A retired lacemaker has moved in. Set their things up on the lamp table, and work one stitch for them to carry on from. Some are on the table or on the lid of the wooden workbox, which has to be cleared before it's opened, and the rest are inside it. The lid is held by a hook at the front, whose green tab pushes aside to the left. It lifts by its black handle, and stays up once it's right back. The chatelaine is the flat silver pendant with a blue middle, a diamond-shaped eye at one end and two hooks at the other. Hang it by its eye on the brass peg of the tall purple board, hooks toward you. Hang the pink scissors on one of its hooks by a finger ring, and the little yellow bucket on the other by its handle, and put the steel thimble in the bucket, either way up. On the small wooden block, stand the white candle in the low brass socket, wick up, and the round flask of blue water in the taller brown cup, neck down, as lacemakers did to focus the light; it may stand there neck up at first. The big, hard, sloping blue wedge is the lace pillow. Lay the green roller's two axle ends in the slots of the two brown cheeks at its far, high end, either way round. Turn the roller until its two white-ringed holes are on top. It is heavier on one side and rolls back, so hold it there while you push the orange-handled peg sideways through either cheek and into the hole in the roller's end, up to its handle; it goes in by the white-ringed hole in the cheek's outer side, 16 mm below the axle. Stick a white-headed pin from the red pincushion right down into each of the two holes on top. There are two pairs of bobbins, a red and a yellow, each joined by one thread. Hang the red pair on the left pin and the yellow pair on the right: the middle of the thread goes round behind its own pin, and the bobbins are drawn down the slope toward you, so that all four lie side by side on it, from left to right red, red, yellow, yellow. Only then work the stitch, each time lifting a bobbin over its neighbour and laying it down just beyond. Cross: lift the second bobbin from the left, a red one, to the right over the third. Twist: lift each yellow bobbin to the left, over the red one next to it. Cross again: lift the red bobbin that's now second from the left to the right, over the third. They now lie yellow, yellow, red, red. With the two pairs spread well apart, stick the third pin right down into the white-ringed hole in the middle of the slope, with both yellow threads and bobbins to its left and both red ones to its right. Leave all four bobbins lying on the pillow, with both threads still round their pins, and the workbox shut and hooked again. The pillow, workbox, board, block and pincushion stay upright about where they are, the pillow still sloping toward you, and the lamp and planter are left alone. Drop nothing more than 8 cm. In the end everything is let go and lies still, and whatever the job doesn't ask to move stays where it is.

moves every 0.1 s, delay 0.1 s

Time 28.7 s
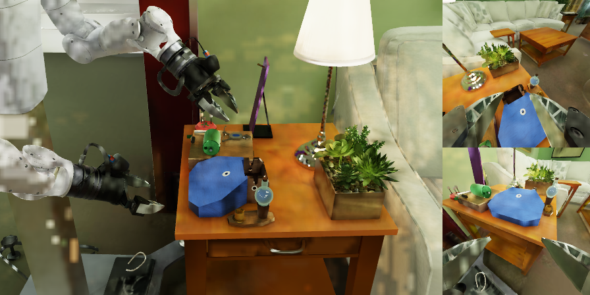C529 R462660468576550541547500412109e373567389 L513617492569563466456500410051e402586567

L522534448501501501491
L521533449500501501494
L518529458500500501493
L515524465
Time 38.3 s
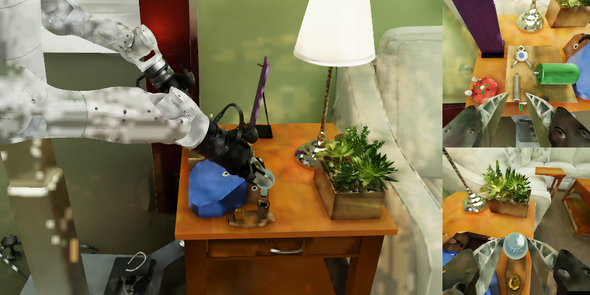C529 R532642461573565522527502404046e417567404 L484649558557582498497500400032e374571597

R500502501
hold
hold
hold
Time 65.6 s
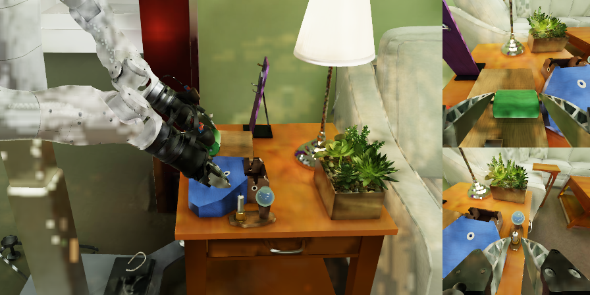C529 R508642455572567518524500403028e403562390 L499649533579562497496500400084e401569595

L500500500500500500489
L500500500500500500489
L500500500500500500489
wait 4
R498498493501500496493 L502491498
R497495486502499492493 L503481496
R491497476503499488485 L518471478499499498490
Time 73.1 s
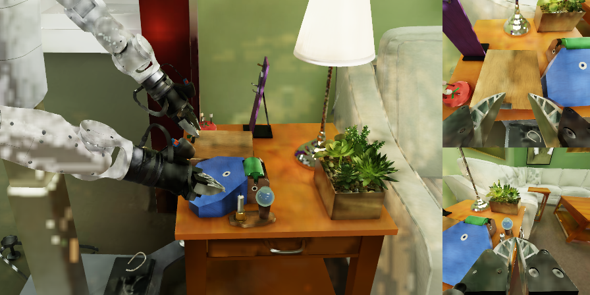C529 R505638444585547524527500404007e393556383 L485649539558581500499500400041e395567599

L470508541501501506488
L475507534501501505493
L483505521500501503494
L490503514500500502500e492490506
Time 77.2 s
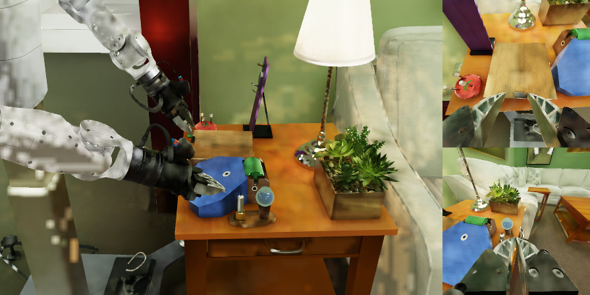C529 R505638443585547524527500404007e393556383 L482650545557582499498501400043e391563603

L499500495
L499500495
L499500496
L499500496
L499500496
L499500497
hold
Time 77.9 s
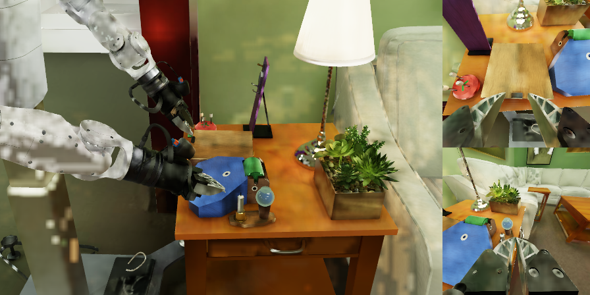C529 R505638443585547524527500404007e393556383 L482650544557582499498500400043e391564603

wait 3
L502507500
L504514501
L505518502500501500500
L506518502
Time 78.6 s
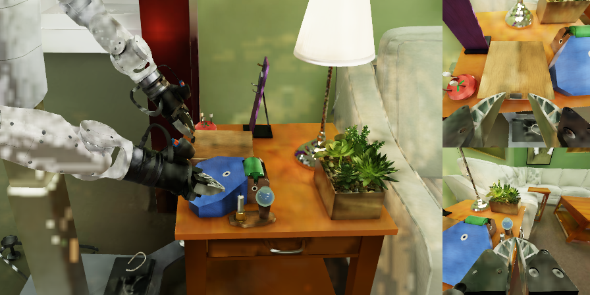C529 R505638443585547524527500404007e393556383 L482653543557582498496500400043e392565602

L504512502
L503507502
L502502501500499499476
L502500501500499499476
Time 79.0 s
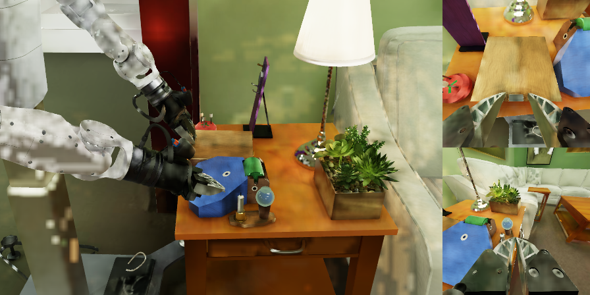C529 R505638443585547524527500404007e393556383 L484657543557582497496500400038e392567600

L500500501500500500486
L500501501500500500494
L500501501500500500494
L500500500500500500494
L500500500500500500504
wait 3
L501491500
L503481500500500501500
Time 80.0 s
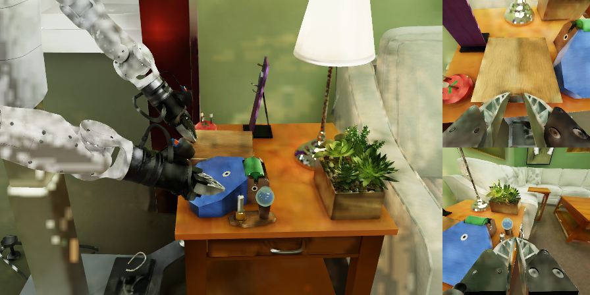C529 R505638443585547524527500404007e393556383 L484657543557582498496500400026e393566600

L508464500500500502500
L513453500
L522449499500500500500
L526450499500500501500
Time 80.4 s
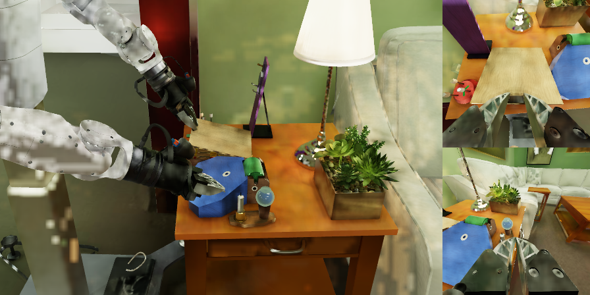C529 R505638443585547524527500404007e393556383 L486644543554584498496500400026e395563602

L533452499
L538454499500500500500e523505488
L541460499e529505485
L545462499500499500500
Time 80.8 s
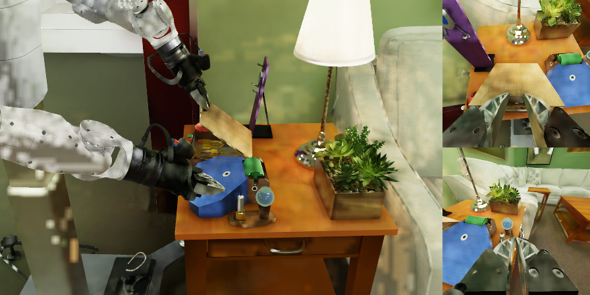C529 R505638443585547524527500404007e393556383 L497628543551586498495500400026e403563599

L547468499
L550471499500499500500
L550479499500499502500e542482483
L551485500e543477483
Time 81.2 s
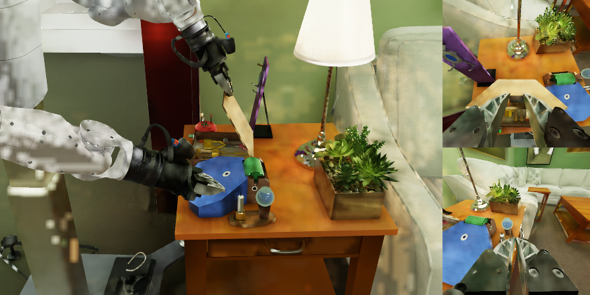C529 R505638443585547524527500404007e393556383 L514617542549587497496500400026e417563592

L548492500501500502500
L545497500
L532500501
L519502501500499502500e517482492
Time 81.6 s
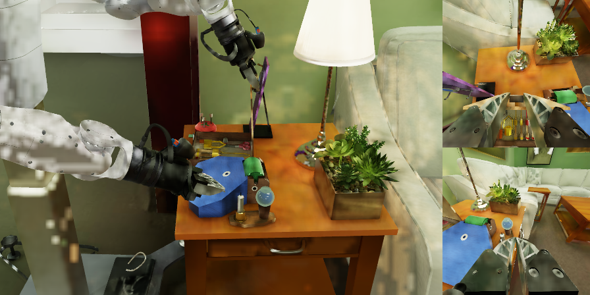C529 R505638443585547524527500404007e393556383 L533613541547588497495500400026e431556584

L509502502e510484499
L503501503
L500501502
L500501502
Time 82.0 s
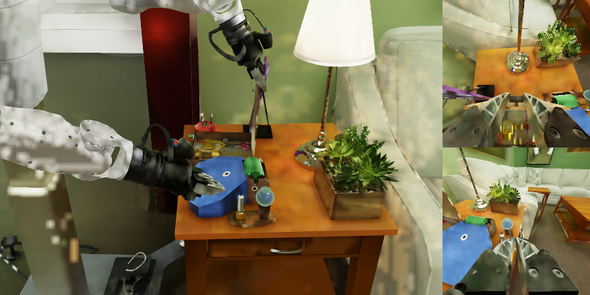C529 R505638443585547524527500404007e393556383 L536614541546589497496499400026e435552582

L500501502
L500501502
L500501502
L500501502
L500500502
L500500502501500500519
L500500502501500500519
L500499499500500500512
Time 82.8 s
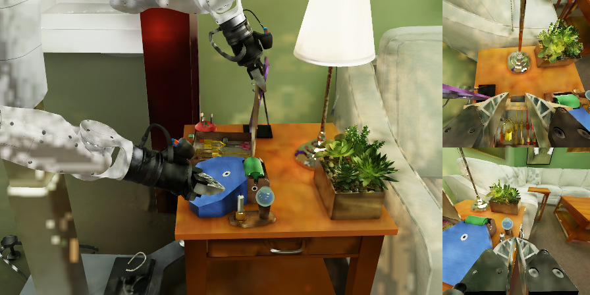C529 R505638443585547524527500404007e393556383 L536614542546589498496500400037e435552582

L500499498
L500499497
L500499498
L500499498
L496492499
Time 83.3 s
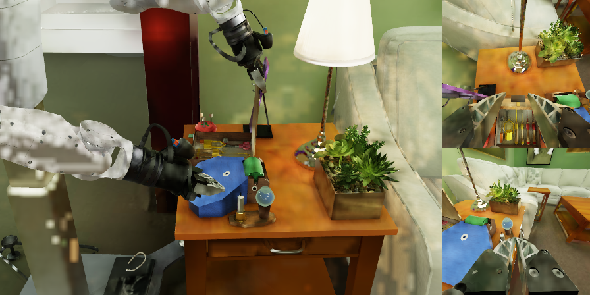C529 R505638443585547524527500404007e393556383 L536614542546589498496500400043e434552583

L491486499
L476485502
L461489503e480487532
L448502503e474487536
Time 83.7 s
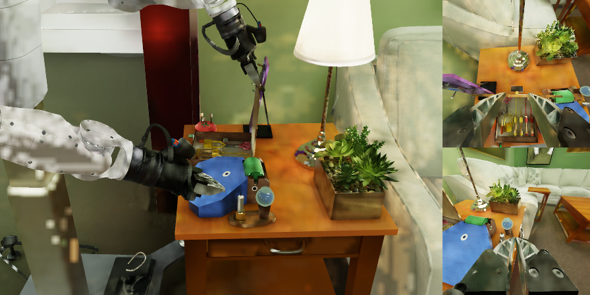C529 R505638443585547524527500404007e393556383 L529609541546589498497499400043e431551587

L442513504502501502500
L442528501501501505500
L448535501501501506500
L457533502501500506500
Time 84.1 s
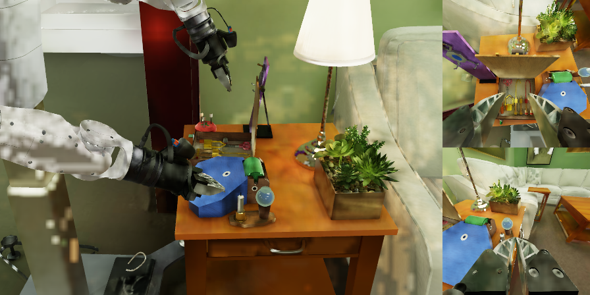C529 R505638443585547524527500404007e393556383 L508615542543590498497500400043e421549599

L464527502500500505500
L476518502
L484513502
L492506501
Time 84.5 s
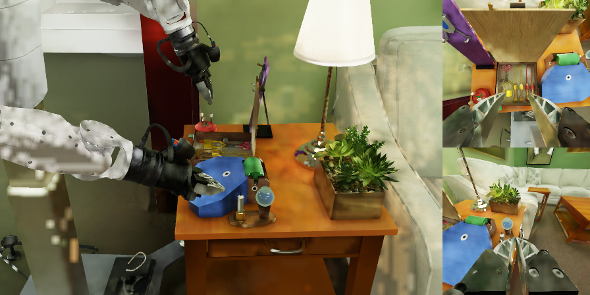C529 R505638443585547524527500404007e393556383 L496624543538592498496500400043e415550602

L496503501
hold
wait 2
L504508504
L508514506500500499500
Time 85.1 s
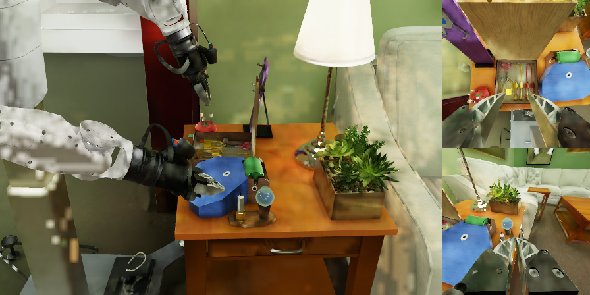C529 R505638443585547524527500404007e393556383 L495625543538592498496500400043e414550602

L516531512500500496492
L523544516500500494492
L523553520500500495489
L523554519500500494493
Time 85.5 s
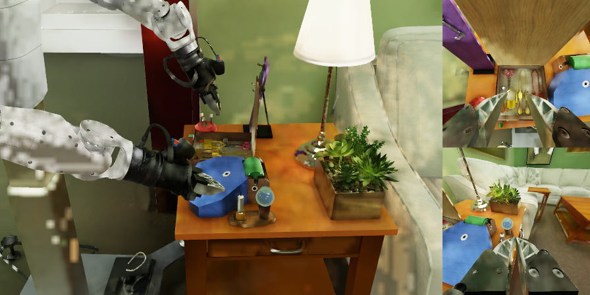C529 R505638443585547524527500404007e393556383 L504637548546589498496500400035e413554601

L520546518500499495492
L514539515500499497495
L511525510
L506517506500500499500e499510493
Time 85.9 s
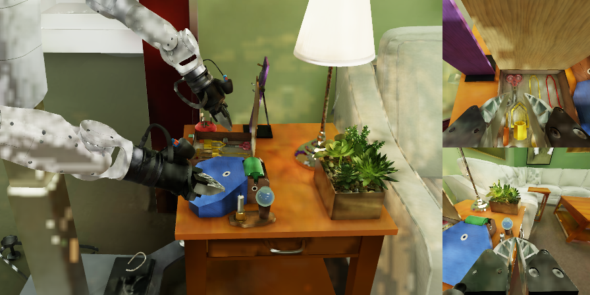C529 R505638443585547524527500404007e393556383 L512654554552585497496500400026e414559598

L504507502e498507496
L500503501
hold
hold
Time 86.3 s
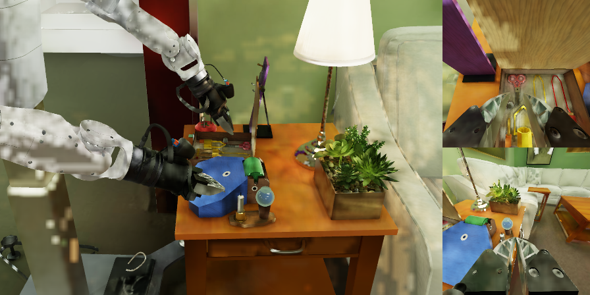C529 R505638443585547524527500404007e393556383 L513656555553585497496500400026e414561596

hold
L502506499500498500500
L503512498
L505521498500497500500
L506527500500496500500
L504525499
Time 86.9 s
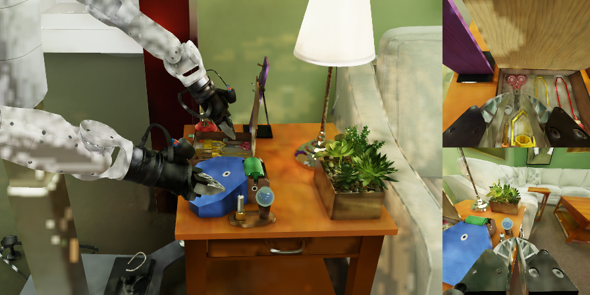C529 R505638443585547524527500404007e393556383 L515662554553585499499499400026e415563593

L503519501
L502511501
L502505501
L502501500501500500474
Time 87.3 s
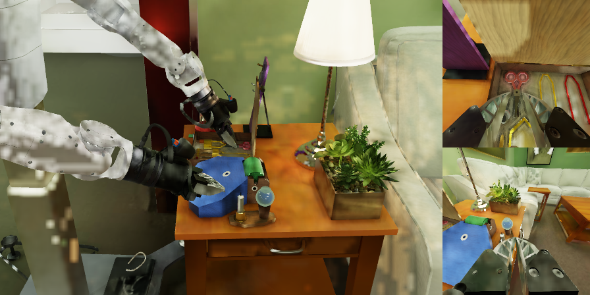C529 R505638443585547524527500404007e393556383 L516669555553585500501499400026e417566589

L502500500501500500474
L501499499500500500487
L501499500500500500490
L501499500500500500490
